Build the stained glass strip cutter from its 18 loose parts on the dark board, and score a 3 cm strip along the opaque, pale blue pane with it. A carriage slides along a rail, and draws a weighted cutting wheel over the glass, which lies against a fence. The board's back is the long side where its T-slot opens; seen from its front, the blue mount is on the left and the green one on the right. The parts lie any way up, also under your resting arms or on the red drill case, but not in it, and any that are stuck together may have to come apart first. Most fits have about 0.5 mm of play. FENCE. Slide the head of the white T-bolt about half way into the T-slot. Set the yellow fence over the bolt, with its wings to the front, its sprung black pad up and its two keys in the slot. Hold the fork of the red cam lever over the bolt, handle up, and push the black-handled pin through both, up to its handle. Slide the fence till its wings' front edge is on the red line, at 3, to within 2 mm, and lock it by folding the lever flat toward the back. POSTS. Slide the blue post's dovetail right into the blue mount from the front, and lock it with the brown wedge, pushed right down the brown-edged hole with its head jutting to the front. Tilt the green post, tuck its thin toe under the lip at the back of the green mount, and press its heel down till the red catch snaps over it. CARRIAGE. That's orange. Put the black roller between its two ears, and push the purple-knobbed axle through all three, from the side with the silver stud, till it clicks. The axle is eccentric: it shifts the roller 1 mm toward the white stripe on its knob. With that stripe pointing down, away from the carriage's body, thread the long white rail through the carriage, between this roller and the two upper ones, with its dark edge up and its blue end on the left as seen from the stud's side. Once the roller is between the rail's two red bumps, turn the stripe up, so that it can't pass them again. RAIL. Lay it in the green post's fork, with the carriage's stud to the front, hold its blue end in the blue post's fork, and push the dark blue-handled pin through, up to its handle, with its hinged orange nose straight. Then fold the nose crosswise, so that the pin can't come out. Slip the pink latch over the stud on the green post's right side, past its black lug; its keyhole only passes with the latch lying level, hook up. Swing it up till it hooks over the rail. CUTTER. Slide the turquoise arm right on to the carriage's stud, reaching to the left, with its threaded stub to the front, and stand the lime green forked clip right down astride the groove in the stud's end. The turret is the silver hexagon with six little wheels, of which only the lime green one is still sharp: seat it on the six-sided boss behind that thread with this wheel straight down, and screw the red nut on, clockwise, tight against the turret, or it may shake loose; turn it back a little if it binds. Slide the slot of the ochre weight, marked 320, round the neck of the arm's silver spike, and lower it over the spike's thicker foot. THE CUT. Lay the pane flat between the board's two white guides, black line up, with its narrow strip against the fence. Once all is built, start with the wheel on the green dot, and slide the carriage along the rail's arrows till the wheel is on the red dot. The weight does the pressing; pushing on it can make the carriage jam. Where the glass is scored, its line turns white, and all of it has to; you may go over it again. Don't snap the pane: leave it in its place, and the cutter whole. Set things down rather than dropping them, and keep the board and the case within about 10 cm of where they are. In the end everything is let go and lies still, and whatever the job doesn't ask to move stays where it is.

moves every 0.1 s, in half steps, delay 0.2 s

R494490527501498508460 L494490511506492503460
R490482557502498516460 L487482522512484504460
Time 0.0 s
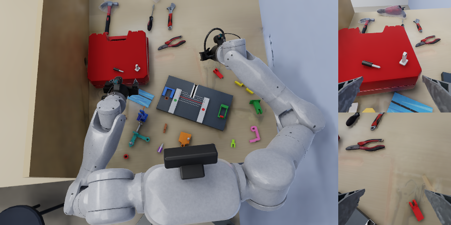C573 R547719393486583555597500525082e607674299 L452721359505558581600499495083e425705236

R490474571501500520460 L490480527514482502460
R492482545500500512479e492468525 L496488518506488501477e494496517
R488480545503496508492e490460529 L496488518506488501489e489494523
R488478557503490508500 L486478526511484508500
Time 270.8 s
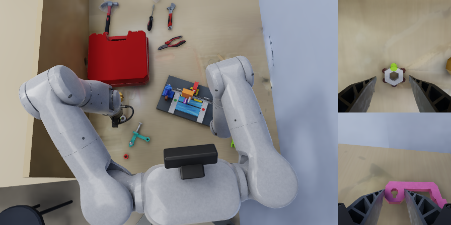C573 R602756314572569512514503401026e543637321 L441758326500600501497499600045e431619301

R482488514505512535490e564434493
R482488512505512535490e566440489
R482488510505512535490
R482488512505512535490
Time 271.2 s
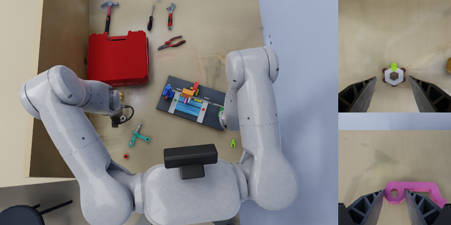C573 R597755317552585509505508400026e553624321 L441758326500600501497499600045e431619301

R482488512503512535490
R480488511503512535490
R480490511505512535490
R480490511505512535490
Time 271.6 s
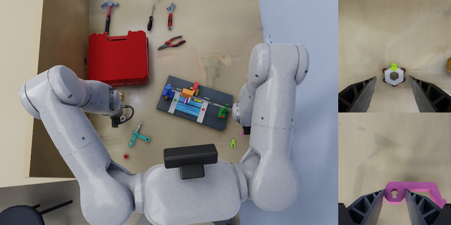C573 R592754319528596508496510401026e565615317 L441758325500600501497499600045e431619301

R482490512503512535490
R482490516503512535490
R482492516505512535490
R480492515505512535490
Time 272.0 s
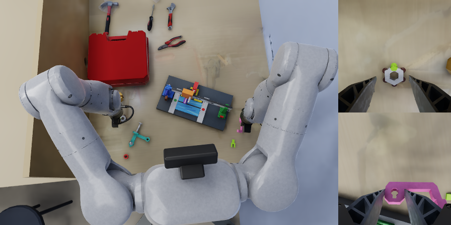C573 R586752322500600510485509402026e578611313 L441758326500600501497499600045e431619301

R480492513503512535490
R482492516503510535490
R482494516505510535490
R482494516505512535490
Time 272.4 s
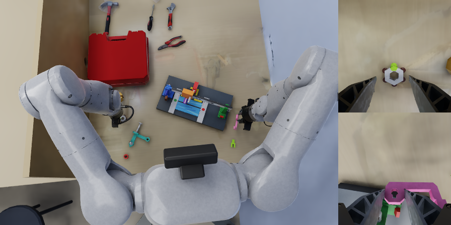C573 R582751324478597512477507403026e588611309 L441758326500600501497499600045e431619301

R480494511503512535490
R491498505501506520490
R497504508501504510490
R494504511501502510490
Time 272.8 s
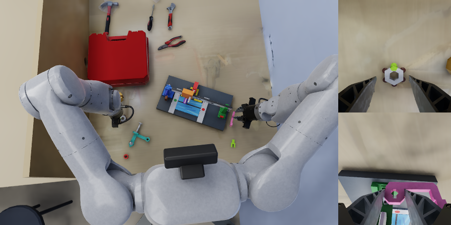C573 R577749327456588517469503405026e598615306 L441758326500600501497499600045e431619301

R492504513501502510490
R494504513501504508490
R492504513501502508490
R492504511501502508490
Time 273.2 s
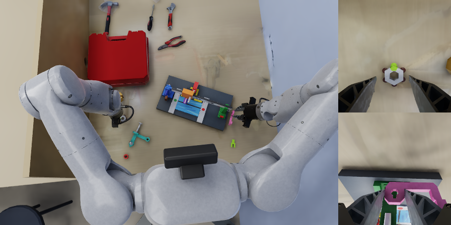C573 R577750329451585518467502406026e602618305 L441758326500600501497499600045e431619301

R495504509501502506490
R495502505
R498500502
hold
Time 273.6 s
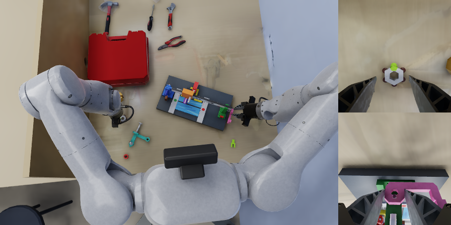C573 R576751331447583520466501406026e603621305 L441758326500600501497499600045e431619301

hold
R496500501498498500490
R492500503496496497490
R491500505
R492498503
